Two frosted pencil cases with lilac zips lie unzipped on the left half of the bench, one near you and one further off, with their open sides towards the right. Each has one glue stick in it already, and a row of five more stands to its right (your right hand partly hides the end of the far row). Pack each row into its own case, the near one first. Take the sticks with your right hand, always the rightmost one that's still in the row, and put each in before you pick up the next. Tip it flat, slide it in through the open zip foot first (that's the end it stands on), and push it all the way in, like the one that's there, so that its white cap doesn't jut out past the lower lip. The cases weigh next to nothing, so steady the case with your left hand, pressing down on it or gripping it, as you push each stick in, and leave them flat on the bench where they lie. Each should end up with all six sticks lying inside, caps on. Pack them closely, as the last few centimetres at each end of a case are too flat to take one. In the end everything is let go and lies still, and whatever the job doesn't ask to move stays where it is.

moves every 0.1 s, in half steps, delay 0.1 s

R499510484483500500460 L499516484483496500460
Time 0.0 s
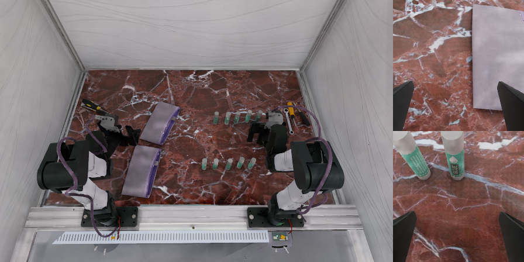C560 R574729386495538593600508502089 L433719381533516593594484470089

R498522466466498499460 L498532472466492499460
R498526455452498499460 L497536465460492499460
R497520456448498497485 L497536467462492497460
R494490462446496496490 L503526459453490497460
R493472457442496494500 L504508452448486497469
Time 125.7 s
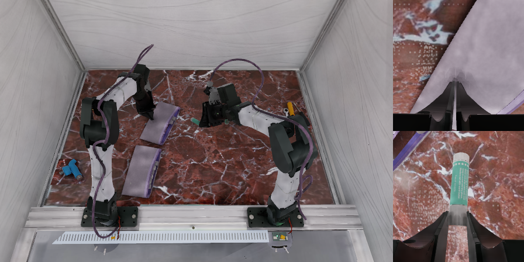C560 R507722388433566535572546551018 L454729402515597520597481516000

R441482520569456506490 L499512499
R441484522569456506490 L499512499
R446496518565456505490 L499512499
R450508514559458502490 L499512499
R456516506551462501490 L499512499
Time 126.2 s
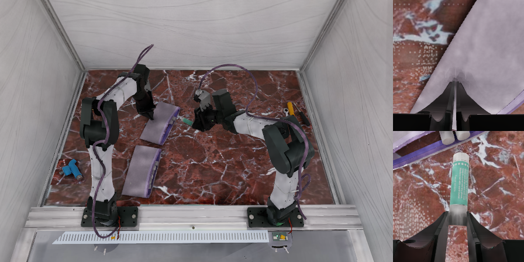C560 R499722389424554535555527579018 L454729402515597520597481516000

R459514500545464501490 L499512499
R467502500535474502490 L499512499
R472500499528478504490 L499512499
R475500496525482504490 L499512499
R476504495521484505490 L499512499
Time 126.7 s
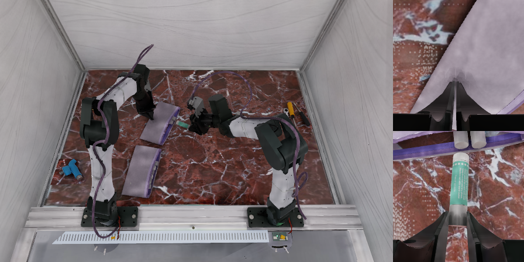C560 R494726389420551531542512590018 L454729402515597520597481516000

R479510489517486503490 L499512499
R479510489514486503490 L499512499
R483506491514488503490 L499512499
R483506491513490505490 L499512499
R485506490511490503490 L499512499
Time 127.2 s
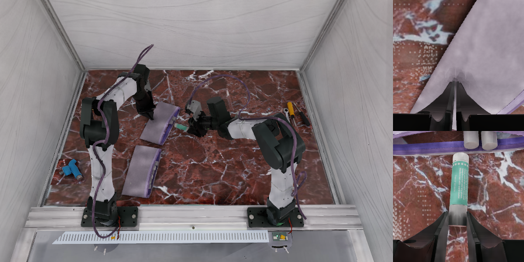C560 R493728387418551528537508593018 L454729402515597520597481516000

R485504492510492505490 L499512499
R486502497510494505490 L499512499
R487498498510494505490 L499512499
R487498498510496505490 L499512499
R487498498508496506490 L499512499
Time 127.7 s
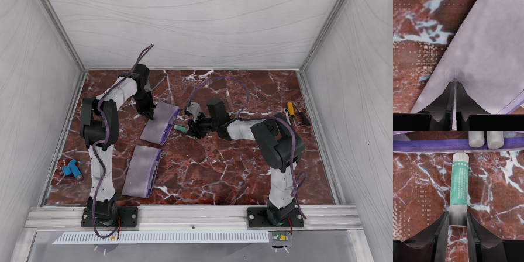C560 R492729386418551527535507593018 L454729402515597520597481516000

R487498498508496506490 L499512499
R489496500508496506490 L499512499
R491494503507498504490 L499512499
R494490505506498503490 L499512499
R497492506 L499512499
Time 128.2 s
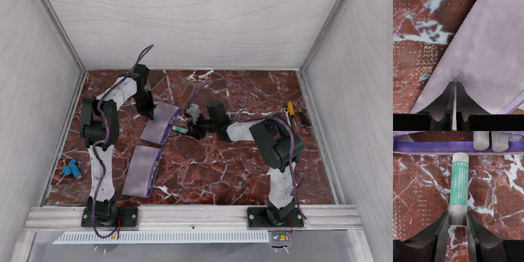C560 R491730385417549526533506594018 L454729402515597520597481516000

R500496503 L499512499
L499512499
L499512499
L499512499
R499498496501498501490 L499512499
R496498490501494504490 L499512499
R490488507501500504490 L499512499
R484480524503508506490 L499512499
